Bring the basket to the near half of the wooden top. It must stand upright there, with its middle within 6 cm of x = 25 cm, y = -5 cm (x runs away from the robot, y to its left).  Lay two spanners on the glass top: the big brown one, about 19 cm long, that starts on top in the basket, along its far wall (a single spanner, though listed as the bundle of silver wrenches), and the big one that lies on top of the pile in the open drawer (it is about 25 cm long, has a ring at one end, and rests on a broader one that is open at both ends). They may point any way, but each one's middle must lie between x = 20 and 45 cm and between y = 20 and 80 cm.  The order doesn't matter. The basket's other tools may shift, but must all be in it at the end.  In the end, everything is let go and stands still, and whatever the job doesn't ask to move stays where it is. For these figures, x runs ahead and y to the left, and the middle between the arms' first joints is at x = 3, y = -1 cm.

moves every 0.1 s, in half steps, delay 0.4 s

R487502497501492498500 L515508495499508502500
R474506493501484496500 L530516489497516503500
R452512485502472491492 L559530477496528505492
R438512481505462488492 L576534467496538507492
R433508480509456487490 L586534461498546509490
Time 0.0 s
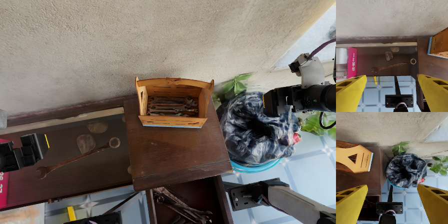C572 R578617297489589544598502519094 L407613261491588546598501518094

R433506482512456486494 L585536462497548510494
R434506485513454485491 L585540465497548510491
R432508487513454485494 L583542468494548510494
R434506488513454485492 L581542467495546512492
R437506488512454486495 L578540467497546510495
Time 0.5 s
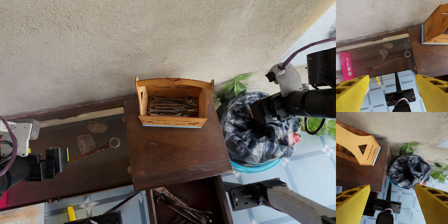C572 R567621293484591539592499540083 L420620256499590544600503496083

R437506488512454486492 L577542466497544510492
R434510488512454486494 L577542466497544510494
R431514488510454485491 L577544466497542510491
R431516491509454484494 L577544466495540509494
R430518493509454484491 L575546464495538509492
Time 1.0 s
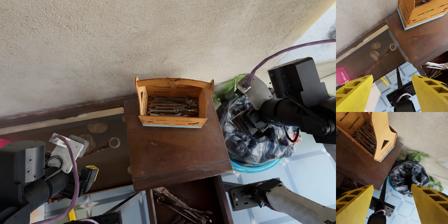C572 R552624288479591536574490567070 L439629249509592538592507461070

R430518493509452484494 L577546466496538507495
R428514491509452487492 L577550466495538509493
R426512492510452488495 L577552466495538509495
R422512496510456488492 L578554464495538509493
R419508499511458491495 L577554463495540506495
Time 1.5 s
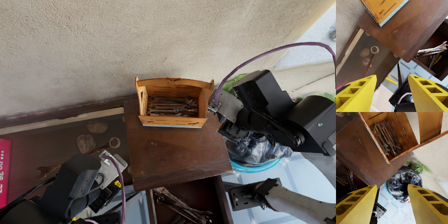C572 R538627283477592532548482586057 L456638242516594529572509431057

R418510509511464491494 L578554461495540506493
R420514513508468491500 L578554461495540506495
R422518523507476492500 L579556457493544508494
R424522527505482491500 L579556454493546508500
R430526535504490493500 L577556453493548508494
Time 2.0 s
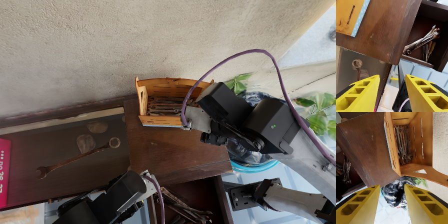C572 R524632279477594525518479596045 L473648233518596519546509412046

R432528539504494493500 L576558452492548506500
R442526537502498494500 L576558449490548505494
R446522533504500495500 L577556447490550505500
R458514524 L581562446492550503494
R467508520504500498500 L587566448492552503500
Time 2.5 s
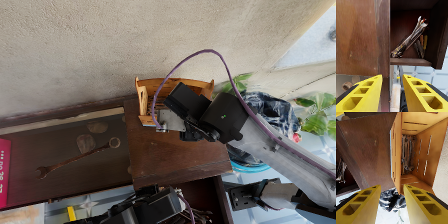C572 R510639283482596522503478598043 L489659225516598511518508402036

R478502513 L580578456493544499500
R485498508 L568590464493536499500
R492498503 L546590477495524496500
R493496502 L528590482495514496500
R493496502 L513580488497508497500
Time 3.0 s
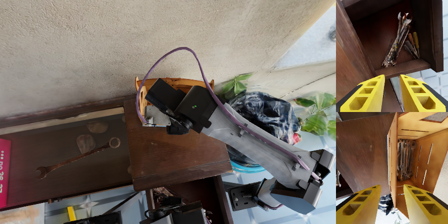C572 R502644288485596522502478598043 L503674215511599501486502401028

R493496502 L509570489497504497500
R493496502 L508552491
R493496502 L505540491
R493498502 L501526490
L496518489
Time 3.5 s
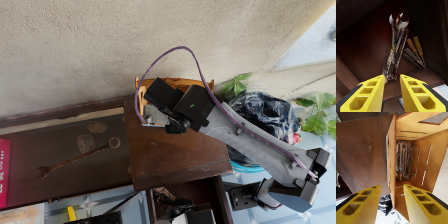C572 R502644288485596522502478597043 L510691212511599498475501403028

L491512489496504505500
L488512490495502506500
L485512490496502507500
L484512488495502509500
L484512488495502509500
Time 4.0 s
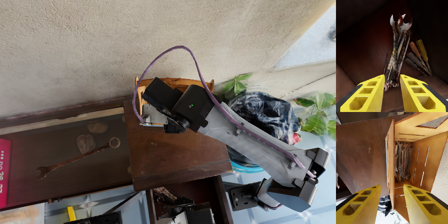C572 R501644289485596523502477597043 L512696212515599499475503403028

L484512488495502509500
L485512490496502507500
L485510490496502507500
L487510491496502507500
L487508491495502506500
L488508492496502505500
L488506492496502505500
L488508492498502506500
L487508494498502506500
L487508494498502506500
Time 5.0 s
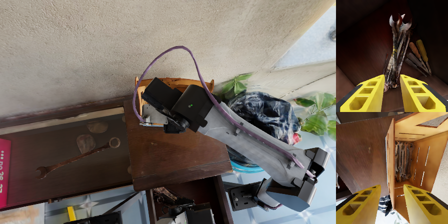C572 R501644289485596523502477597043 L512697212515599498474502403028

L487508494498502506500
L487508494498502506500
L487508494498502506500
L490506494
L490506494
L493504496
L493502496
L494502498
L494502498
L494502498
L494502498
L494500498
L494500498
L496500499
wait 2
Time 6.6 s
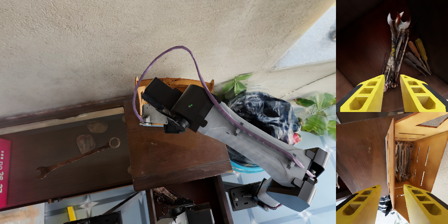C572 R501644289485596523502477597043 L512698211513599497473501404028

R500512506 L496520499500500506500
R499524510 L494542498502502510500
R498538514502500501494 L494560498504502514500
R500546516502500501494 L502560501507502511500
R500538513 L512536508507500504500
R497530519503500505500 L521524513507500498500
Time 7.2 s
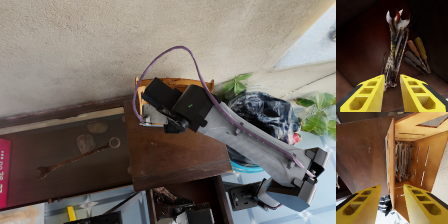C572 R500644289485596523502477597043 L511699211511599497473500404028

R497528521505500507500 L528518513508500494500
R502528520 L528516513508500494500
R501516514 L522518511507500495500
R501504511 L522514511505500494500
R501502508 L525512511507498492500
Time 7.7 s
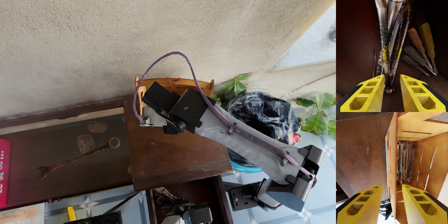C572 R500651290485596523502477597037 L507710209500600496472496404028

R505504507 L525512511507498492500
R506504505 L523512510505498494500
R507504504 L521514510505498494500
R507504504 L521510510505498494500
R507504504 L522504511505498494500
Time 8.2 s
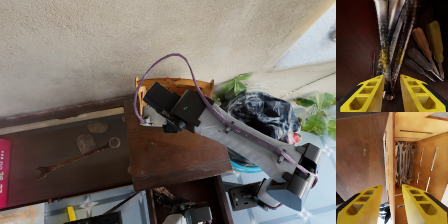C572 R499653291484596524503476597037 L507714209500600496471496404028

R507504504 L521502510505498494500
R507504504 L521502510505498494500
R507504504 L521502510505498494500
R507502504 L521502510505498494500
R503496503 L519502508505498494500
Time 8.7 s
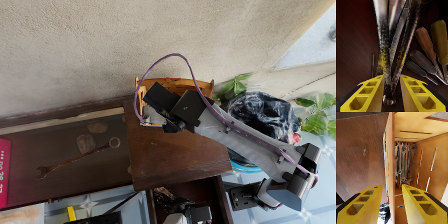C572 R499653291483596525503476597037 L508716209500600497471497404028

R502492501 L519502508505498494500
R500490500 L519502508505498494500
R500490500 L519502508505498494500
R500490500 L518502510505498494500
R500490500 L516502509504500495500
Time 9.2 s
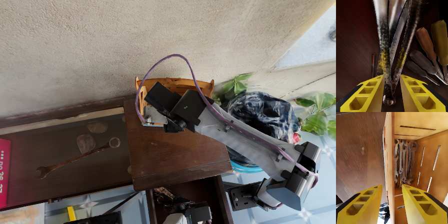C572 R500655292484596524502476597037 L508716210500600497471497404028

R500490500 L513500506
R500490500 L512500505
R500490500 L509500505
R500490500 L506500502
R500490500 L506500502
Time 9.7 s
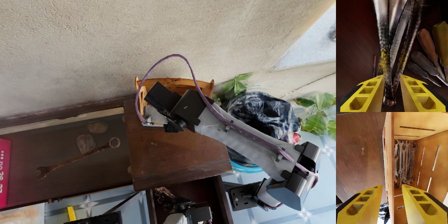C572 R500655292484596524502476597037 L509716210501600498471498404028

R500490500 L504500501
R500492500 L506500502
R500494500 L506500502
L506500502
L506500502
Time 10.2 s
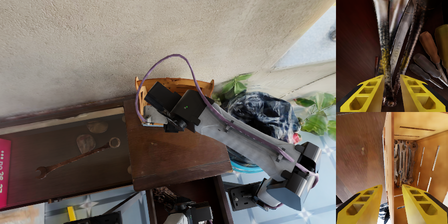C572 R500654292484596524502476597037 L509717211502600499471499404028

L506498502
L504500501
hold
hold
R500500500500500500491 L503498505500498500491
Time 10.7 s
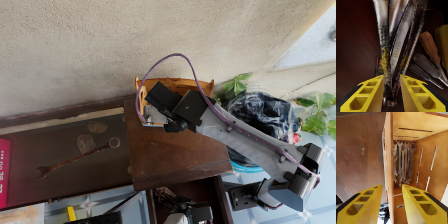C572 R500653292483595525502475597037 L510717211502600499471500404028

R500500500500500500491 L505498510500498500491
R500500500500500500482 L503498508500500500484
R500500500500500500482 L499498504498500499486
R500500500500500500485 L496500502497500500490
R500500500500500500489 L494500500
R500500500500500500492 L493500499
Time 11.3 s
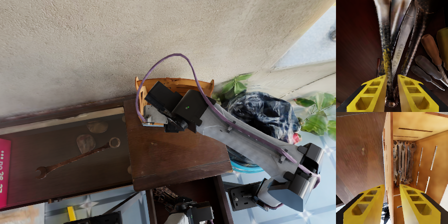C572 R500653292483595525502475597026 L511717211502600500471501404016

L493498499
L494496500
L494496500
L494496500
L494498500
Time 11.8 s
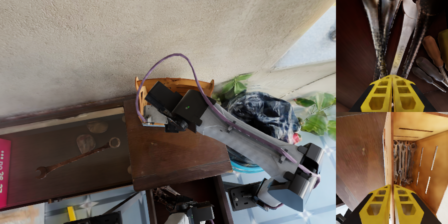C572 R500653292483595525503476597005 L511717211503600500471501404000

L494496500
L494496500
L493496502
L493496502
L493496502
L493496502
L493496502
L493498502
L494498500
L494498498
L494498498
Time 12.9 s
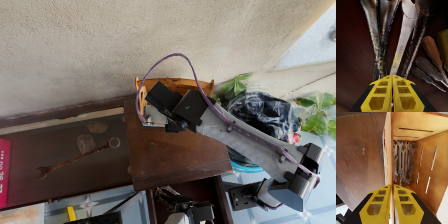C572 R500653292483595524503476597005 L511717211503600500471501404000

L494498498
L496482499500500503506
L497468497500500503506
L505452504500504500518
L518436513501508493516
L530430520501510490524
L532432525499510489516
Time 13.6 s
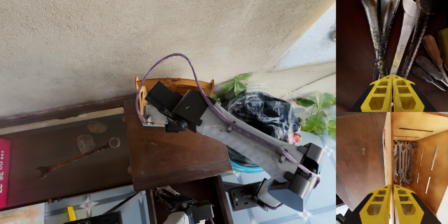C572 R500653292483595524503476597005 L510717211502600499471499404001

L524446521499510492515
L515458513500508494507
L510468506500506494500
L513474503500504494500
L516476503501502493500
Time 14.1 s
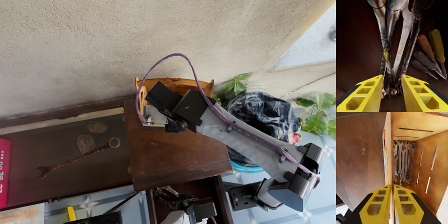C572 R500653292483596524503476597005 L512709214503600498468499405034

L517476504501502493500
L517476504501500493500
L517476504501500493500
L519476506501500493500
L519476506502500491500
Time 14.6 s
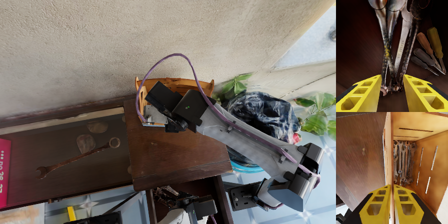C572 R500653292483596524503476597005 L511707215502600497465498406039

L519476506502500491500
L519476506502500491500
L517476504502500491500
L519476506502500491500
L517476504502500491500
L517478504502500491500
L517478504502500491500
L519498503502490494492
L517516502503482497492
L517516502503482497495
L514530502504480498494
L514532502504482498494
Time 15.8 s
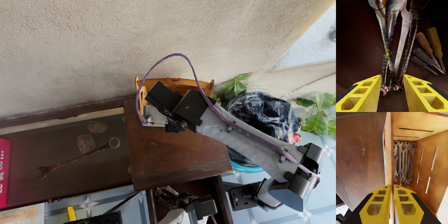C572 R500653292483596524503476597005 L511707215502600497465498406038

L516534503504482498500
L514524502504486498500
L516518503505490497500
L517514504505492497500
L516516503505494497500
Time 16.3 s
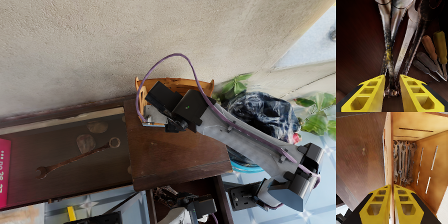C572 R500653292483596524503476597005 L512711215502600497473498404026

L514520502504496498500
L514520502505496497500
L514520502505498497500
L516514503505498497500
L514508502
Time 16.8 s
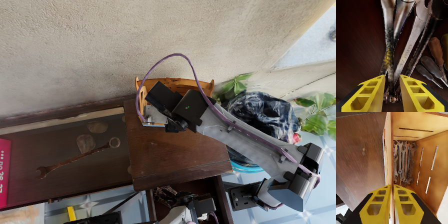C572 R500653292483596524503476597005 L512715215501600497478497403026

L513504500
L514502502504498495500
L514502502
L513502500
L510502501
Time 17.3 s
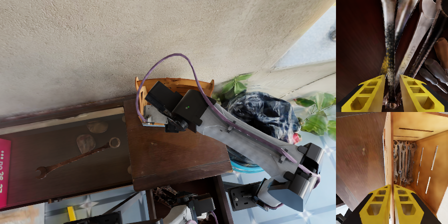C572 R500653292483596524503476597005 L512718215501600497478497402026

L510502501
L509502502
L507502501
L509502502
L509502502
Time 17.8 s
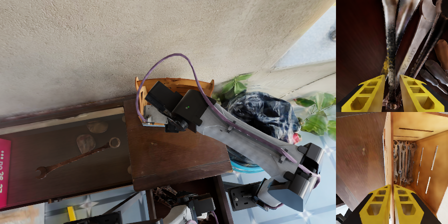C572 R500653292483596524503476597005 L512718215502600497478498402026

L507502501
L507502501
L507502501
L507502501
L507502501
L507502501
L506502500
L506502500
L506502500503500500491
L506502500503500500491
L506502500503500500485
L506502500503500500487
L506502500503500500490
L506502500503498500495
L506502500503498500495
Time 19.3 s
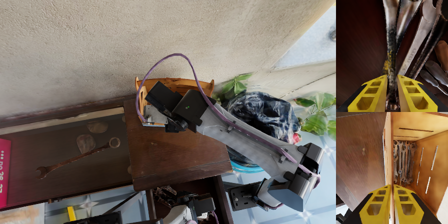C572 R500653292483596524503476597005 L513718215502600498479498402015

L503502500500498500495
hold
hold
hold
L498482499
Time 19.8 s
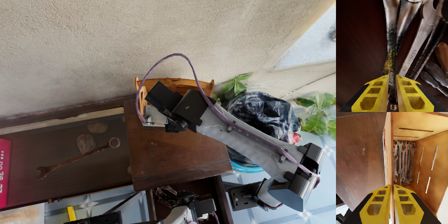C572 R500653292483596524503476597005 L513718215503600499479499402013

L496462499
L494434500
L493406499502496501490
L500368503501494498490
L509344505501490496490
L509332505501488496490
L500330506501486498490
L464344508500484503490
L434354512499482507490
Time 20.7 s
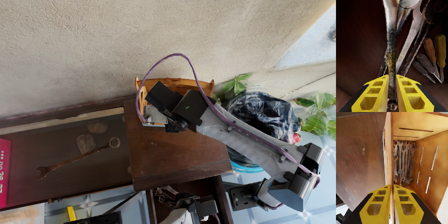C572 R500653292483596524503476597005 L512707215501600499481499402013

L389388518498480509490
L365416532499480507490
L347442534500480506490
L342458531499484507490
R502492491496500499496 L349462529499488504490
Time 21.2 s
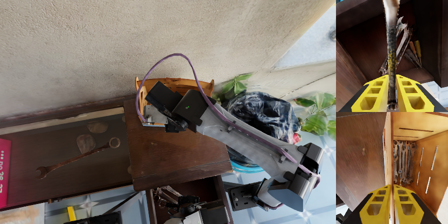C572 R500653292483596524503476597005 L512680216504600499488500401013

R503484484492500501496 L355462531500490500490
R508480470490496499496 L355468531500492500490
R511476457487492500496 L355474528500492503490
R518476439490486499496 L355482528499494504490
R524478420490476499496 L355490528499494504490
